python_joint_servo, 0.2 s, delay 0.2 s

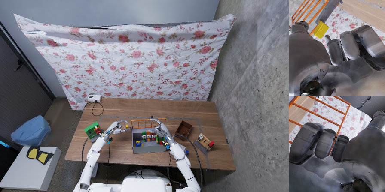R joints -72 -29 -8 -129 19 -2 8, 474 -30 333, 13 99 -1, -98 13 13, 90, tips -66 -111 234, -62 -218 233, -22 -137 133, -3 -139 130, 16 -145 125. L joints 63 36 3 -93 -11 -27 -19, 526 161 232, 9 -93 -34, 100 9 0, 47, tips -79 135 222, -79 192 222, -35 144 124, -15 144 123, 4 153 118. Camera -81 -19 1332, 65 3 -76, 3 -100 -2
right.servo_j([-1.262, -0.502, -0.137, -2.258, 0.337, -0.026, 0.136])
right.gripper.move(0.090)
right.move_thumb(-0.066, -0.111, 0.234)
right.move_index(-0.062, -0.218, 0.233)
right.move_middle(-0.022, -0.137, 0.133)
right.move_ring(-0.003, -0.139, 0.130)
right.move_little(0.016, -0.145, 0.125)
left.servo_j([1.096, 0.631, 0.047, -1.620, -0.189, -0.471, -0.331])
left.gripper.move(0.047)
left.move_thumb(-0.079, 0.135, 0.222)
left.move_index(-0.079, 0.192, 0.222)
left.move_middle(-0.035, 0.144, 0.124)
left.move_ring(-0.015, 0.144, 0.123)
left.move_little(0.004, 0.153, 0.118)

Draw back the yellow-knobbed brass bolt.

right.gripper.move(0.093)
right.move_thumb(-0.066, -0.112, 0.234)
right.move_index(-0.061, -0.217, 0.234)
left.servo_j([1.093, 0.631, 0.048, -1.617, -0.191, -0.470, -0.334])
left.gripper.move(0.093)
left.move_thumb(-0.088, 0.114, 0.220)
left.move_index(-0.090, 0.219, 0.218)
